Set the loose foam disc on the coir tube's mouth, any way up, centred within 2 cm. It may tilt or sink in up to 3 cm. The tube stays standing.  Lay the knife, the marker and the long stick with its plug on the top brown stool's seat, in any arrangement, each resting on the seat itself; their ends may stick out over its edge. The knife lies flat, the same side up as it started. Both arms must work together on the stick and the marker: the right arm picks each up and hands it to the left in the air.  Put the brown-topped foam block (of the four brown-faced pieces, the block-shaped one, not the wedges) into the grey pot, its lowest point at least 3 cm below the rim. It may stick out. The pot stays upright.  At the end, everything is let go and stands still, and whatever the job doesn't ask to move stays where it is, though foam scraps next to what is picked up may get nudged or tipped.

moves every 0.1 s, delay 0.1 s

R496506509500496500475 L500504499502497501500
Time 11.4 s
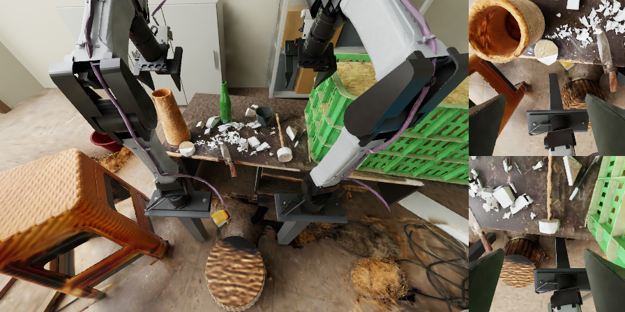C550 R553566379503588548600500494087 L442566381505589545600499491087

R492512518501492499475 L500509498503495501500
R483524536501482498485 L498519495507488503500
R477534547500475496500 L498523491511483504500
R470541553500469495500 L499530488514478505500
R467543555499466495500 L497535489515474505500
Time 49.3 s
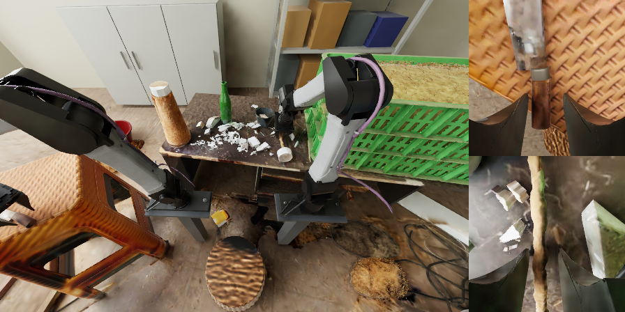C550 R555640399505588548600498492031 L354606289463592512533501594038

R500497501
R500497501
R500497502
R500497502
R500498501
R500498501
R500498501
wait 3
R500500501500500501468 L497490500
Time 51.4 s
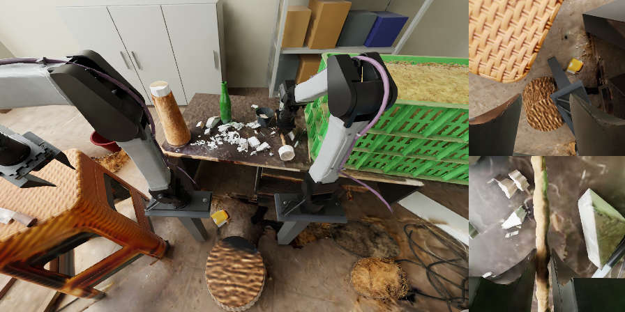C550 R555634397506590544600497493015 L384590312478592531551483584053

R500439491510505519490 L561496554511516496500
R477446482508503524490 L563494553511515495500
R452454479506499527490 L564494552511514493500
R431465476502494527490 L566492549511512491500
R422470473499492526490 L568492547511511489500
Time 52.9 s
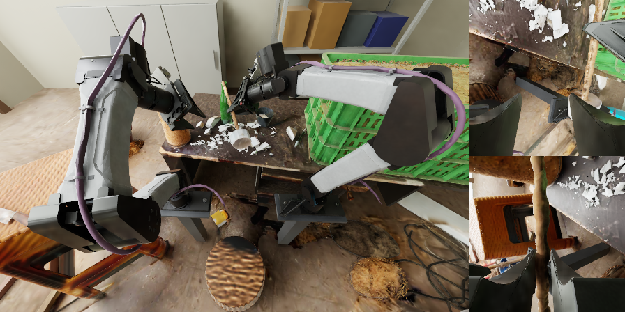C550 R493586375429554545566573517015 L473578351548565559575435510053

R495516496493500501490 L543511500493497486500
R496516497494500500490 L533516504492493491500
R497516497495500499490 L525523511492490496500
R497516497495499499490 L522527515494489499500
R498513497496499499490 L520528517495489501500
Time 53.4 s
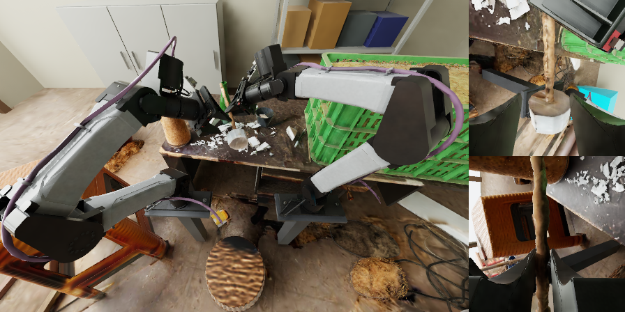C550 R491587374428554543564575514015 L492581348564556553564423504053

R498507498 L519528517496490503500
R499502499 L510522516496491503500
L502515513497492504500
L498508511498493503500
L500505509499495502500
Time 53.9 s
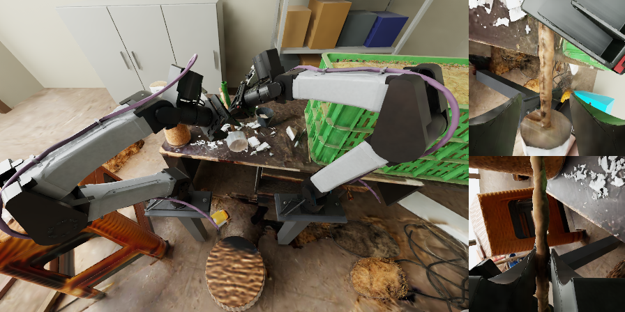C550 R491589374428555541564575512015 L498588351562558554563423510053

L500505508499496502500
L501505507499497502500
L500505505499498502500
L500503503
hold
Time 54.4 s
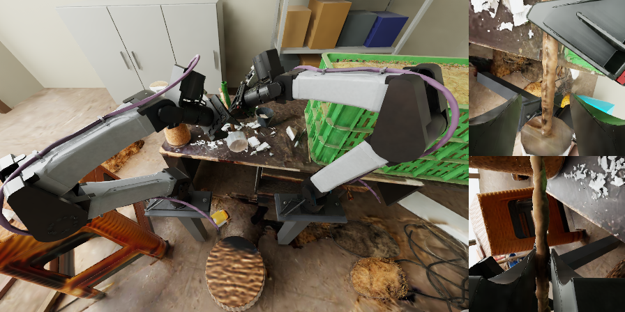C550 R491589374428555541565575512015 L498589353559559555564424513053

hold
hold
hold
hold
L501499500500500500460
L502499500500500500460
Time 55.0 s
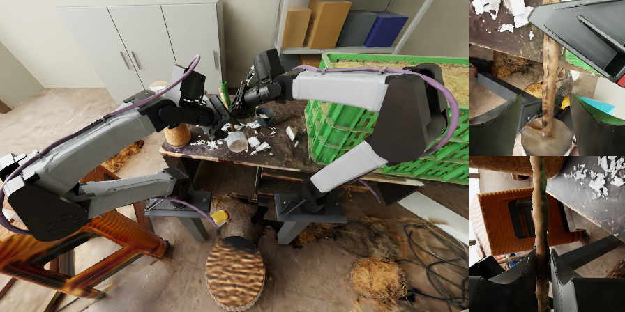C550 R491589374428555541565575512015 L498589353558559555564424513044

L502498500500500500464
L500499501500500501486
L500498501500500500487
L500498500500500500487
L500498500500500500487
L500498500
R500498500500500500524 L500498500
R500499500500500500524 L500498500
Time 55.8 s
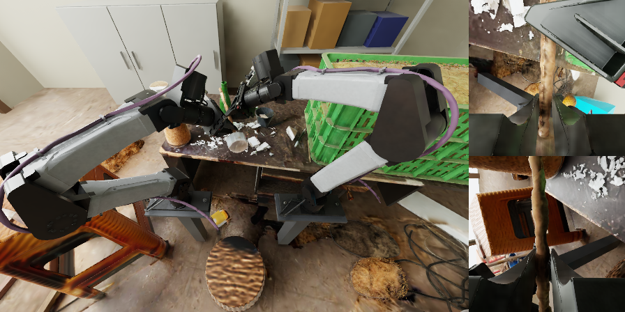C550 R491589374428556541565575512016 L498589353559559555564424513013

R500498500500500500520 L500498500
L500496500
R508492500 L490495498
R516485500 L479496496
R531475502502501499500 L463481501505497502490
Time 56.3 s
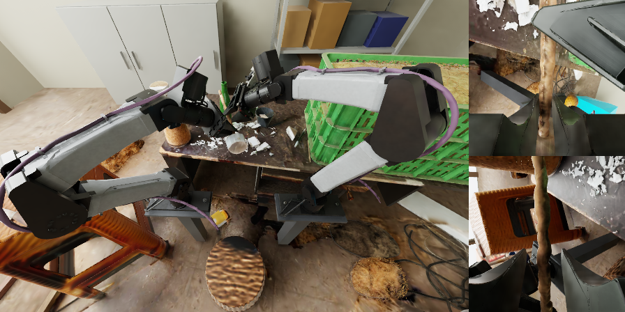C550 R492591373428558539566575510037 L496591353556562555566426516013

R542462506506503499500 L452466504510496505490
R553476513511509491500 L444449510515491510490
R555494515513513483500 L443443511517490515490
R560514517512517476490 L438451509512487520490
R566526520511521472490 L432461509507484523490
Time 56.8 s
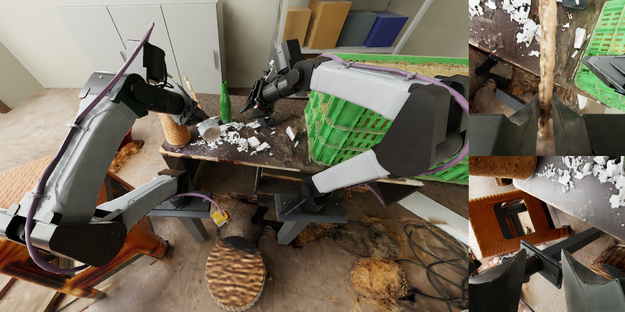C550 R509588374439565546574567504036 L473576355535562570569432525013

R572534519509524469494 L428478507499481523490
R575537517507525468500 L426488504494480521490
R576537516506526467500 L423500498489480517490
R576537515506526466500 L420507493486480514490
R578534515506526466500 L421513486484483511490
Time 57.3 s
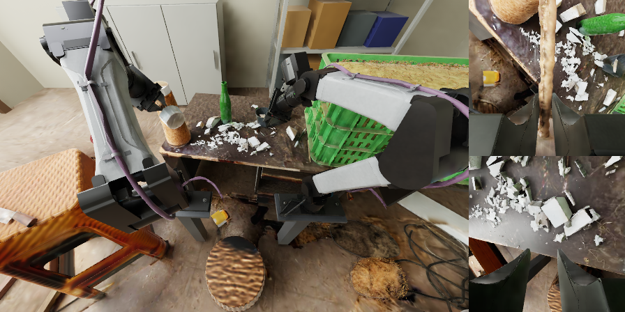C550 R533602380479575562592537486029 L440569357490572569566453559013

R582532514506526466500 L423515481484485508490
R587530512504527466500 L424517472484486506490
R591531508502528467500 L426518466484487505490
R574538501500522474500 L428518459484489504490
R554544495499516480500 L429516456485490504490
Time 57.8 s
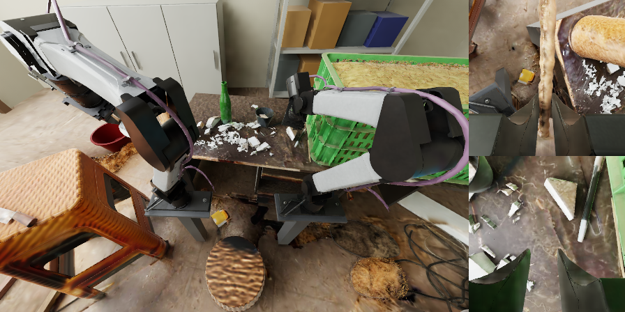C550 R561615387526569567591506458029 L408578348471586543546473585013

R532543492497509487500 L429514452486491503490
R521538491496506491500 L430514449486492502490
R514522493497504494500 L432514447487494501490
R512510494498504495500 L433513445488495501490
R510502496500504496500 L434514443490495501490
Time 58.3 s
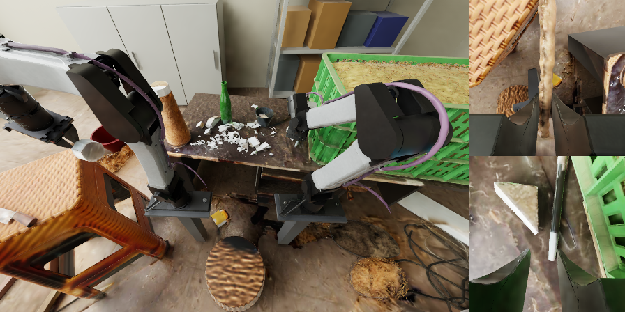C550 R570630386539566564587495452029 L379585329468592521529488595013

R510501497500504497500 L435515442490495501490
R509502496499503497500 L442521445492496501490
R509502496499503497500 L447526449493497501490
R508501497500503497500 L466528463495499501490
R505501498 L480527477496501501490
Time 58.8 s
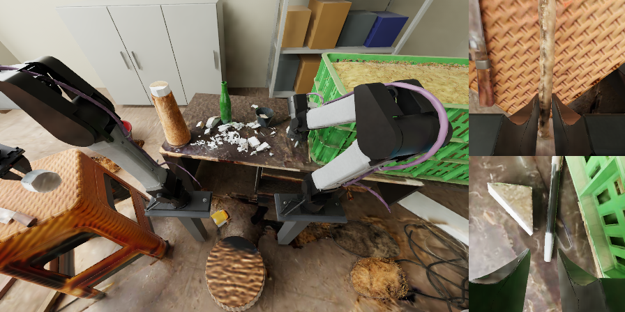C550 R571630385541566563587494450029 L354595308467594509520498598013

R503500499 L494525489
L502529494
L505523495
L505512495
L503505495
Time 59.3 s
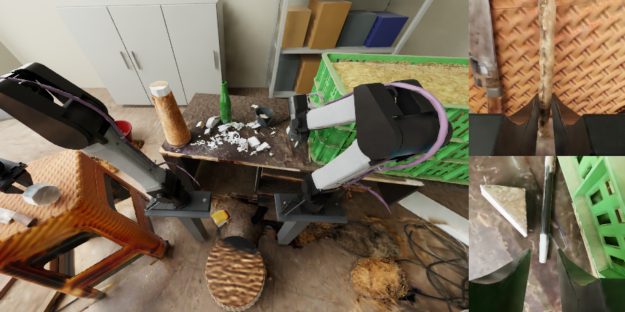C550 R572630385543565563586492449029 L350603305466594507521501598013

L503505495
L503505495
L503505495
L503503496
L502502498
L502501499
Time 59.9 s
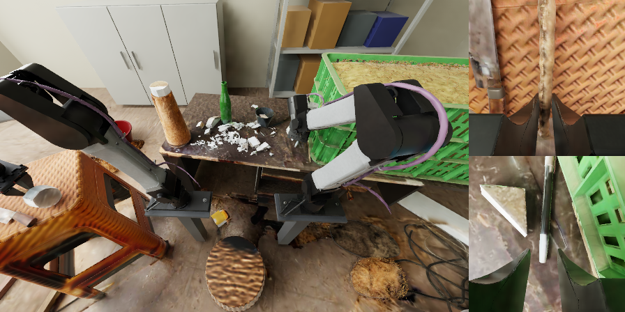C550 R572630385543565563586492449029 L350604304466594506522501598013

hold
hold
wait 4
R500507500 L501500501501500500521
R500514500 L501499501501500500521
R500519498 L500499501500500500518
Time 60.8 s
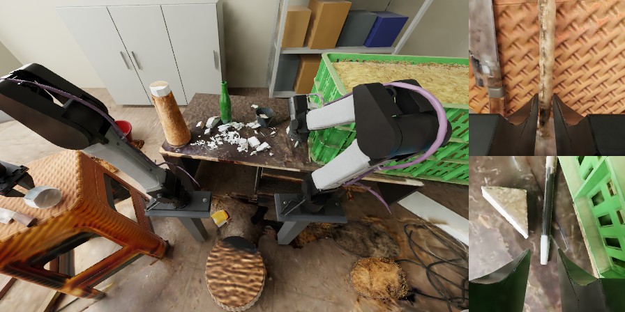C550 R572631385543564564586493449029 L351605303467594506521501598024

R500519497 L498496502
R500517498 L498496502
R500516499 L498496502
R500511499 L498496502
R500505498 L498496502
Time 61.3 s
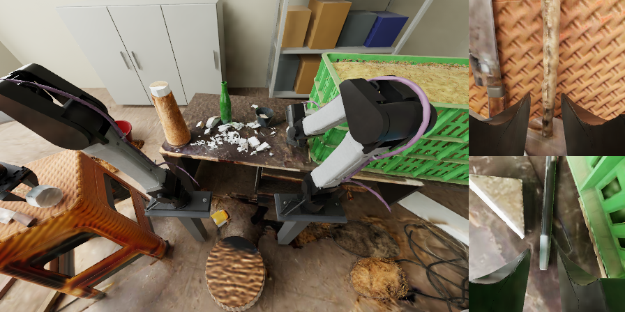C550 R572638385543564563586493449029 L351605303467594506521501598033

L498496502
L497496501
L497496500
L498497500
hold
hold
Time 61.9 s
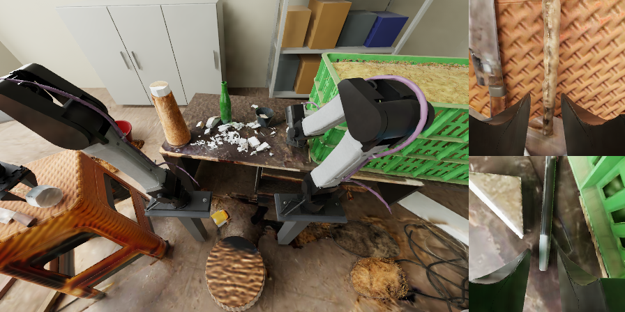C550 R572639385543564563586493449029 L351604303466594506521501598033

hold
R500501499499500500471
R500501500499500501471
R500501500499500501488
R499500501500499500491
R499500501500499500491
